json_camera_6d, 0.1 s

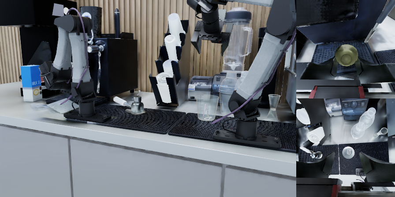R 248 -189 997, 28 46 84, 90 18 -40, 86. L -368 -41 1318, 43 -4 90, 89 20 -41, 53. Camera 306, 0 -98 -21
{"right": {"position": [0.248, -0.189, 0.997], "rotation": [0.333, -0.868, 0.368, 0.900, 0.176, -0.400], "gripper": 0.086}, "left": {"position": [-0.368, -0.041, 1.318], "rotation": [0.165, -0.978, -0.128, 0.887, 0.204, -0.414], "gripper": 0.053}}

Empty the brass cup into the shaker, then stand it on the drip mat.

{"right": {"position": [0.248, -0.189, 0.997], "rotation": [0.333, -0.868, 0.368, 0.899, 0.176, -0.400], "gripper": 0.087}, "left": {"position": [-0.382, -0.055, 1.322], "rotation": [0.088, -0.982, -0.168, 0.876, 0.157, -0.455], "gripper": 0.012}}
